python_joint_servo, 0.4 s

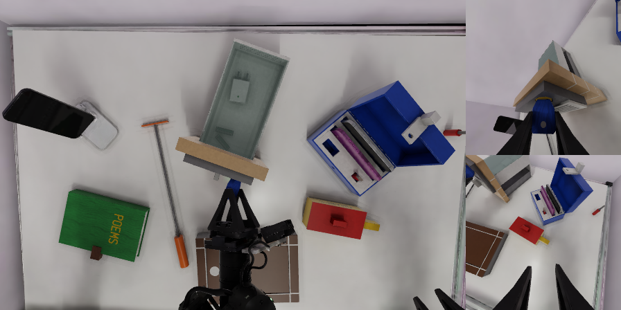R joints 14 50 45 -42 -4 -4, 253 -323 197, 63 23 -74, 34 -94 0, 36. L joints -56 127 84 17 -55 37, 422 16 147, 97 2 -25, -20 -52 -83, 31. Camera 537 8 599, -8 2 -100, 0 -100 -2
right.servo_j([0.239, 0.879, 0.781, -0.739, -0.071, -0.077])
right.gripper.move(0.036)
left.servo_j([-0.976, 2.216, 1.461, 0.305, -0.963, 0.647])
left.gripper.move(0.031)

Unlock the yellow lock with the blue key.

left.servo_j([-1.001, 2.321, 1.427, 0.705, -1.105, 1.228])
left.gripper.move(0.020)
